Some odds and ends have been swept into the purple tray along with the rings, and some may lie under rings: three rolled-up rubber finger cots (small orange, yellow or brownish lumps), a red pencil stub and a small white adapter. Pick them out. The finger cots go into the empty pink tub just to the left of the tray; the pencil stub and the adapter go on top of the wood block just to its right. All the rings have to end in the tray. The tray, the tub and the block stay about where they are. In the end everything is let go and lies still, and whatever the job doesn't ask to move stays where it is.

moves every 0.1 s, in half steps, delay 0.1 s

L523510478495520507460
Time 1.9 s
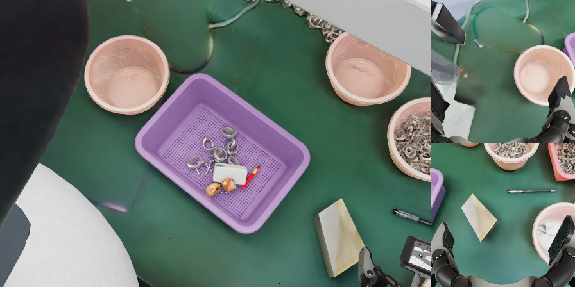C571 R569690270530557576593499464121e489680180 L439686375565558549560500420121e369676279

L545522454492538515460
L563530439491554523460
L573534428489562527460
L577534427493564529460e459464634
L577534427498566528462e471454645
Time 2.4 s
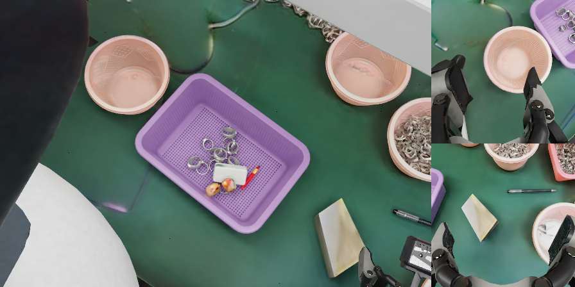C571 R569690270530557576593499464121e489680180 L454693360566574512518500402048e365673298

L573538423500568531478
L573538425503566531490
L577534427508566528500e570474624
L577532427510566528500e591476611
L573534428514566530500
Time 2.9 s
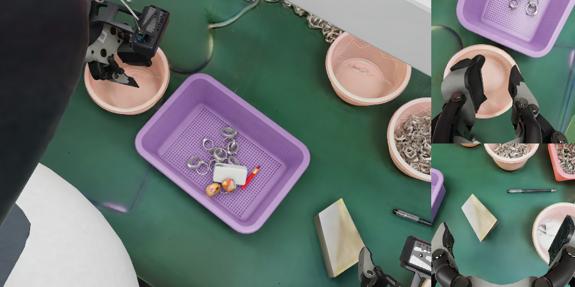C571 R569690270530557576593499464121e489680180 L473704339538591481455500411025e378664330

L580532425516566526500
L580532427521568522500
L575534431522568520500
L575534431525566518500e650444541
L575534431527564517500e653450515
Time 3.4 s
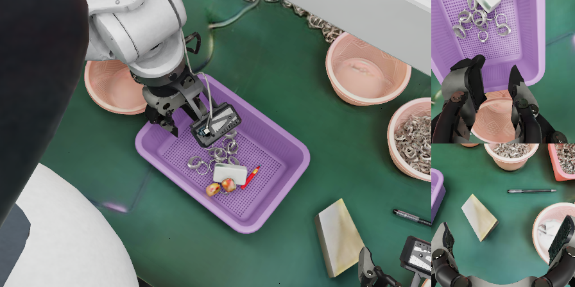C571 R569690270530557576593499464121e489680180 L491712322512598483416501445025e406657344

L568532438526558512500
L564532443525550508500
L552530451521540506500
L545524454517536504500e583466474
L524514479510520502500e548468491
